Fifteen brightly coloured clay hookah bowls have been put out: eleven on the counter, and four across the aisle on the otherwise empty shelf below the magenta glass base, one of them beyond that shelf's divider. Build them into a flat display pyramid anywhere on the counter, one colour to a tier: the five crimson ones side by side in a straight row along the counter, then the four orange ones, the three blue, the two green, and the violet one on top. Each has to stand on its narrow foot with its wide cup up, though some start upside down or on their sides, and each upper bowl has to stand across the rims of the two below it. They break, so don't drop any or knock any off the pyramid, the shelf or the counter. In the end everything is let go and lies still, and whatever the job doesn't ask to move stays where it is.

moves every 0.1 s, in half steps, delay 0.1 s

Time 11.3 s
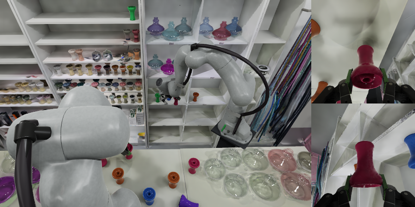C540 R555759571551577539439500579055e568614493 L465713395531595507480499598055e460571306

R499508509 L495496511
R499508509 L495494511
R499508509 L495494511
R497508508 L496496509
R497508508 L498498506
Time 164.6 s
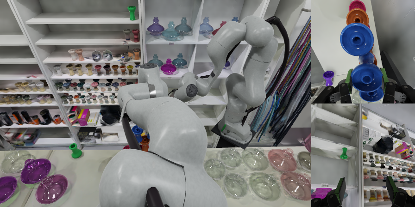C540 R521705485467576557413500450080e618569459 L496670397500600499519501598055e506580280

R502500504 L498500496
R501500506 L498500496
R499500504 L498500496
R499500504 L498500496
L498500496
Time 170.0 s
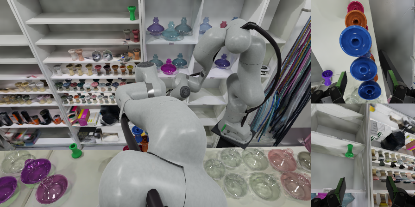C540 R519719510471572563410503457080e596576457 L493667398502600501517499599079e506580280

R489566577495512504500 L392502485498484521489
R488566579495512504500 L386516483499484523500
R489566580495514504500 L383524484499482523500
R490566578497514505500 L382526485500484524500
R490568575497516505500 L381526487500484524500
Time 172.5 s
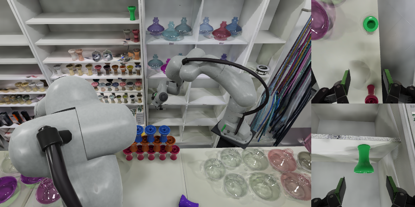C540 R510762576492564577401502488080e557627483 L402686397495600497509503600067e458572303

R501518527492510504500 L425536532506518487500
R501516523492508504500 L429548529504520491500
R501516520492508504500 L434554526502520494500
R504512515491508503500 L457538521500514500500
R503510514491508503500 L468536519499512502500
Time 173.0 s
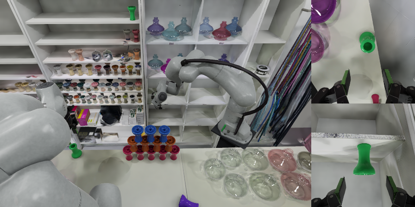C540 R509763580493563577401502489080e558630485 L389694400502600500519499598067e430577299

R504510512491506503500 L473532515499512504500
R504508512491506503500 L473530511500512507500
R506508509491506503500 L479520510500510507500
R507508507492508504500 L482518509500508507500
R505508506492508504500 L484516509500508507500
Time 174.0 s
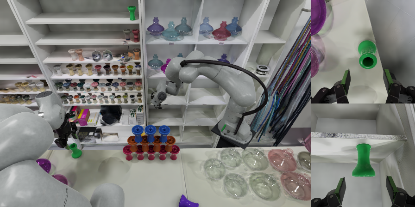C540 R509764582493563577401502489080e558632487 L385706401503600500525499597067e418584302

R508504506491506503500 L489508509500504507500
R507504504493506503500 L490506510500504507500
R503500502496504502500 L492500512500502507500
L490496510500502507500
R499498494 L490492510502500508500
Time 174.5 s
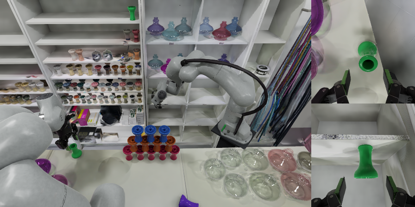C540 R510765583494566575400500492080e559632489 L385708401503600500526499597067e417585302

R499496494 L489490509502500508500
R501496496 L490490508500500507500
R501496498 L494492505
R501494498 L497492505
R501494498 L499496502
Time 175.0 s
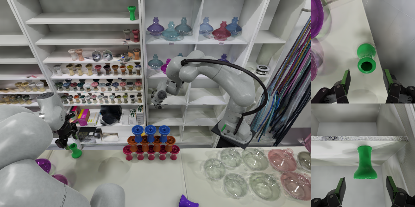C540 R509766583494566575400500492080e559632489 L383708402501600500526499596067e417585303

R501494498 L499496497
R501496498 L499498494
R501496498 L499498494
R501496498 L499498494
R503496499 L499498494
R503496499 L499498494
R504496501
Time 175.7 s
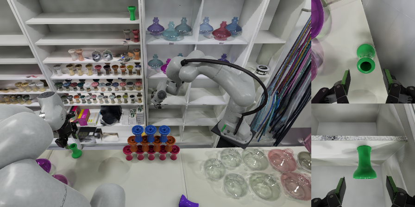C540 R509765583494566575400500492080e559632489 L383707402500600500526500596067e417585303

R504498501
R506498499
R506498499
R504498501
hold
hold
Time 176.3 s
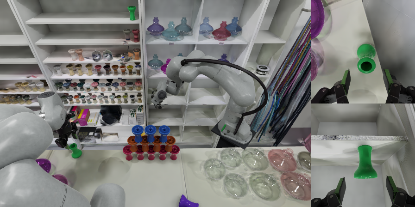C540 R510765583494566575400500492080e559631489 L383707402500600500526500597067e417585303

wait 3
R499502509 L503508499
R499506516 L503516499
R498510528 L503534499
R495516540 L503552499
R492522550 L503562502
R488530557 L508568510
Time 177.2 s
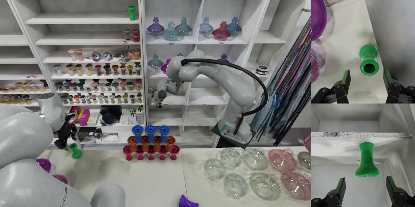C540 R511764585495565576400501493080e559631489 L382709400499600498526502597067e417586303

R487538559 L510558514
R483544554 L510548517505500496500
R482546544496496502500 L509534516505500496500
R478546536493496503500 L506526516
R479540524493496503500 L506520516
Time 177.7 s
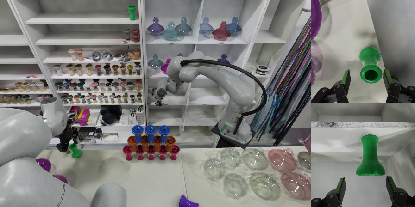C540 R511765593497564577400502494080e560635493 L383715400500600498526502596067e415588305

R480536515493496503500 L506520516
R482532509495496504500 L506520516
R483530508495496504500 L504518515
R484528506495496504500 L505518513503500499460
R484528506495496504500 L503514509503500499460
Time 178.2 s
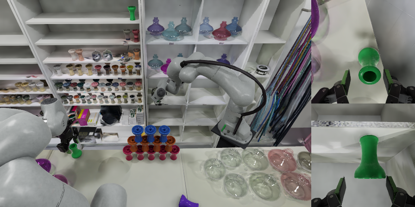C540 R511766595497565576400502494080e561637495 L383716401500600499526501596067e414588305

R486524507495496504460 L503508507503500499460
R487516508498498503460 L499500504500500500460
R487506508499498502460 L498488499500500500460
R491498503500498500460 L498482499500500500460
R496492499500500500460 L502452497497504491460
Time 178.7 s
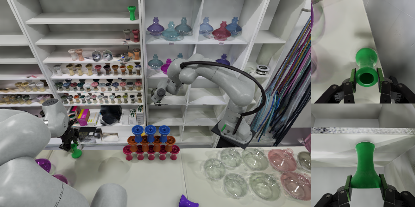C540 R509770596495566575400501492055e561641497 L384718402500600500526500596043e413589306

R499486497500500500460 L505422496495506482490
R501486496500500500460 L509414494493508478490
R503480485 L518400488491514470490
R504472473 L531396480489518463490
R505472472 L532416481491516467490
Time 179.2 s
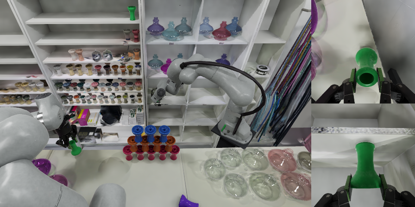C540 R508770596494566575400500492055e561641497 L385709402510599496529501596043e413589304

R506462448 L542416480490520464490
R512454429502498501490 L555418479488526461490
R516440409503494499490 L572416476485530454490
R520426400503490499490 L578412478485532451490
R522412399504488501490 L581414480483534450490
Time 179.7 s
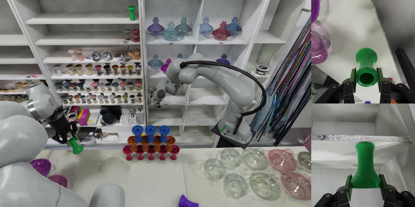C540 R506769588491567574401500488055e560637493 L391697396527595483542504591043e413589304

R526404401504488501490 L584414482482534449490
R526400404504488501490 L586414484482532449490
R528400405504488501490 L586414484479532449490
R528400408504488501490 L586412481479530449490
R528402408506488502490 L584412480478528451490
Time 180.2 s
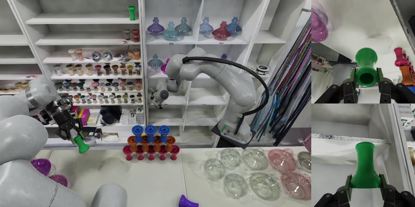C540 R505758571483568572403501477055e559623482 L406684390545580460561506579043e410594310

R527400410506488502490 L582410478477526453490
R525400410507486504490e544384445 L580410475475526454490
R525398410507486504490e552386448 L580410475476522457490
R525398410507484504490 L581410473476520457490
R522390396507482504490 L595402470474512456490
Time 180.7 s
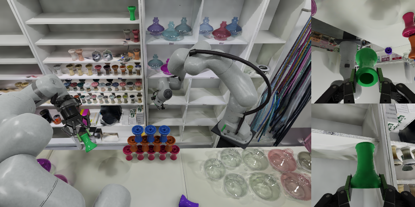C540 R505747557477567570405501467055e563609474 L419673384553560440572505569043e409600317

R519382383505478506490 L607394466470506455490
R517376371505476506490 L618390464467496456490
R521398401505482506490 L586412474476494467490
R524396400505480506490 L591414470478490468490e519468486
R527402410505480503490 L589418469480486469490e524458475
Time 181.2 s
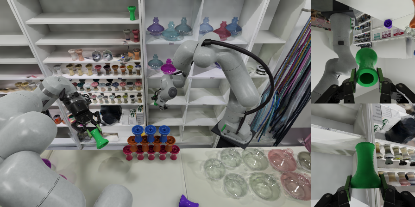C540 R503734541468567567410500457055e571595467 L434661381562539432573503569043e409601320

R526404409506478502490 L597414464479482471490
R525404410508478503490 L595416460481482475490
R525402410507478504490 L589420459485482480490
R525402410507478504490 L585426461488480482490
R526406411507478504490 L580432465491478484490
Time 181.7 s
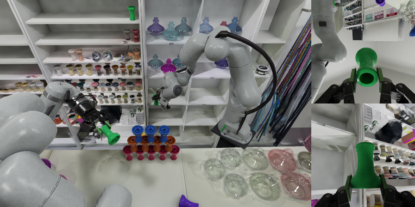C540 R503722527461567563415500447055e582585463 L448652378573519435566501575043e411598318

R526404411505478506490 L575438468493480486490
R528406413504478505490 L571442473493480488490
R528408413504478505490 L566446477493482488490
R528408413504478505490 L562450479495482489490
R529410411504480505490 L558454482495484489490
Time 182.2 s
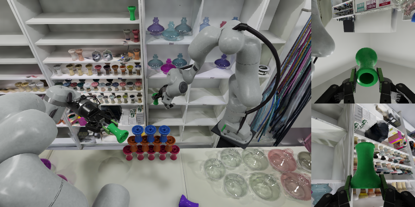C540 R502709514452566558423501436055e595576460 L458646375580510441559501580043e415591312

R530414409502482504490 L553456483497484491490
R530418406502482504490 L549458485497486491490
R530420402501482506490 L545460487498486492490
R529424404501482506490 L543462490498486492490e555456479
R530424402499484504490 L540464491500486493490
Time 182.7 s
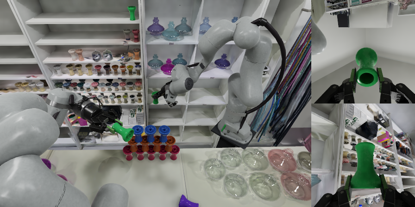C540 R501695499444565552432501426055e611571460 L464642373584504445555502584043e419587309

R530426402499484504490 L539466493500488493490
R530428402502484504490 L534468492503488492490
R530430402502484504490 L531470494503488492490
R531432400502486504490 L526472494504490493490
R531434405502486504490 L522474496504490493490
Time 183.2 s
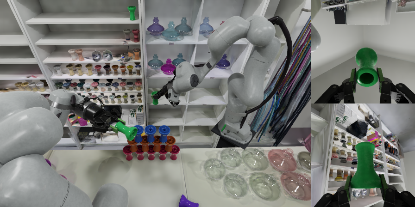C540 R500684483439565546440500420055e624569459 L467640372585502447553503585043e421585308

R532436406502486504490e597500496 L521476497506490495490
R533436409502488504490e594502496 L521476497506490495490
R534440414504488505490 L519476496506492495490
R533440419504490505490 L519476496506492495490
R536440423505490503490 L518480495505494496490
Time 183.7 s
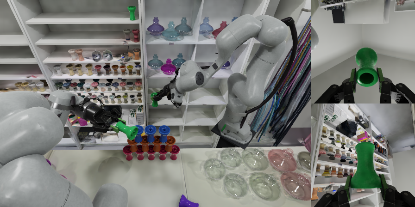C540 R499674466434564539448499414055e633568458 L468639372586500449551501586043e423583308

R536442423505492503490 L513484495
R535442420505490503490 L508488496
R536444415505490503490 L504492498
R536448418505492503490 L499494497
R535448420505492503490 L497496501
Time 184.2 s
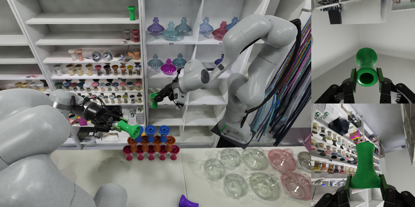C540 R499665452431564534454499411055e639569458 L470638371587502451549500587043e426581306

R533446419505492503490 L496496499
R528446423505492503490 L494498501
R527444421505492503490 L496498502
R524444422505492503490 L496498502
R523446424503492502490 L498500503
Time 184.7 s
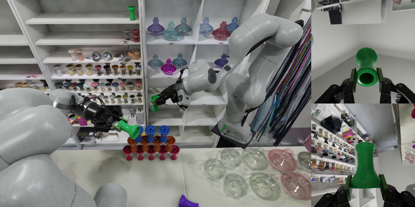C540 R500656436429563530461499408055e643569458 L470637371587502451549500587043e427580306

R524446422503492502490 L498500503
R524448422505492503490 L498500503
R523450424505494503490 L498500503
R523452424505492503490 L498500503
R521456423504492501490 L498500503
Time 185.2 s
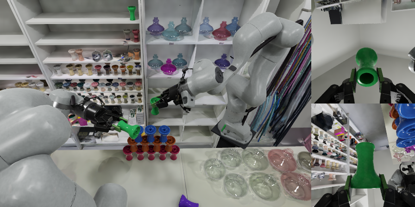C540 R500647420426562524467498406055e644569459 L470637371587501451549500587043e427580306

R520464421504490501490
R517470422504490501490
R515484442506494499490e497498491
R512500447506494499490e490498486
R508508452506494499490
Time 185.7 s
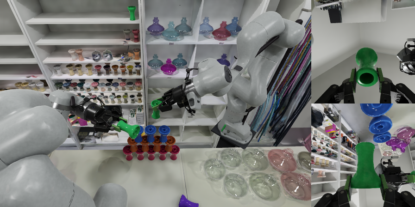C540 R501640405423561518475497403055e643569458 L469637371587500451549499587043e426581306

R505514457506494499490
R505512472
R505518479503498499490
R505522486503498499490
R507524490502496501490
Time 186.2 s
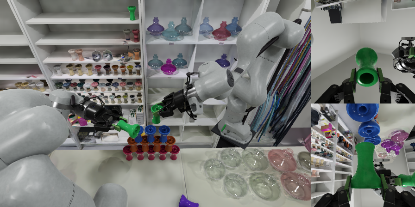C540 R501642398423561516479499402055e641569456 L470637372587500451549500587043e426581307

R507524490
R506518495
R506518499
R506520502
R506522502501500506490
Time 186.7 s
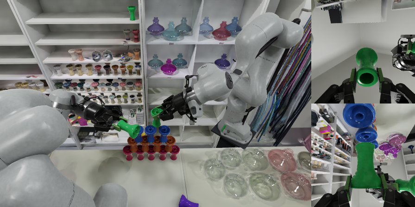C540 R501645396423563514481500402055e639569455 L470637372587500451549500587043e426581307

R508518503
R509516504
R510510507
R510508507
R510506507
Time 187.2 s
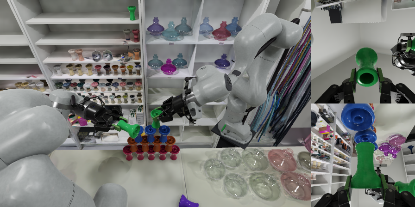C540 R501647396423563514482500402055e637568454 L470637372587500451549500587043e426581307

R510506507
R511506505
R511504505
R508498506
R505494506
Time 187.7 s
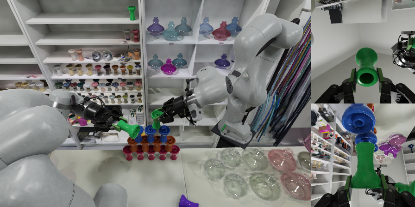C540 R501648396422561515481500402055e638568454 L470637371587501450550500587043e426581307

R504492505
R504490505
R505492503
R505494503
R503498502
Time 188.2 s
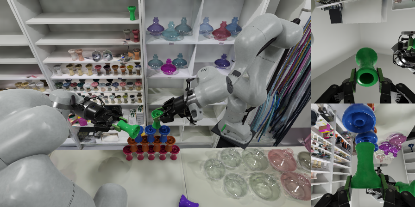C540 R502648396422561515481500402055e638569454 L470637371587501450550500587043e426581307

hold
hold
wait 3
R498508499
R498516499
R500522500
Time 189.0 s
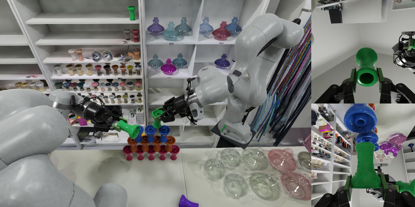C540 R502648396422561515481500402055e639569454 L469637371587501450550500587043e426581307

R498526499
R498522496
R496522495
R493522493
R493524493
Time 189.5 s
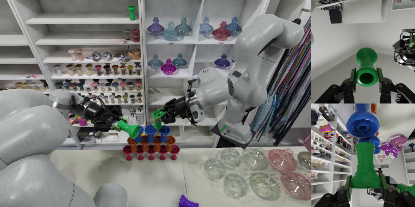C540 R503650397421560515481500402055e639569454 L469637371587501450550500587043e426581307

R491526492
R490526490
R490526490
R488522489
R488520489
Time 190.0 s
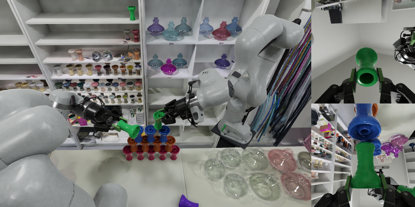C540 R504652398421560516481500402055e639569454 L469637371587501450550500587043e426581307

R488516489
R489516488
R489516488
R488514489
R488508492
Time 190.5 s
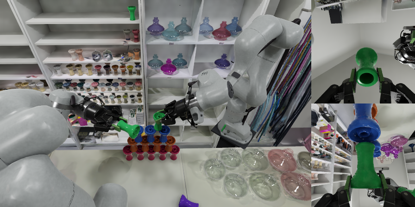C540 R504653397422560515481500402055e638569454 L469637371587501450550500587043e426581307

R488502492
R495502494
R498500496
hold
hold
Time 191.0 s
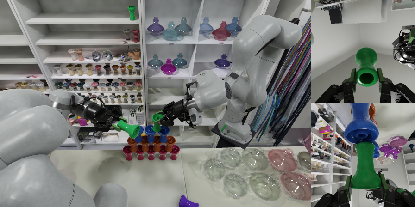C540 R502654396422561515481500402055e636568453 L469637371587501450550500587043e426581307

hold
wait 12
R503500502501500498526
R503500502501500498526
R503500502501500498526
R503500502501500498520
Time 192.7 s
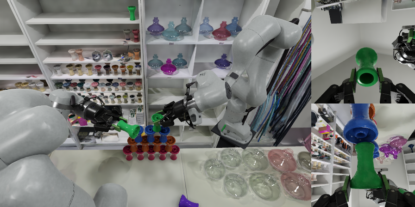C540 R502654396422561515481500402066e636568453 L469637371587501450550500587043e426581307

R510494500501500498507
R517490500
R528480497
R538472497
R545462494505506513500
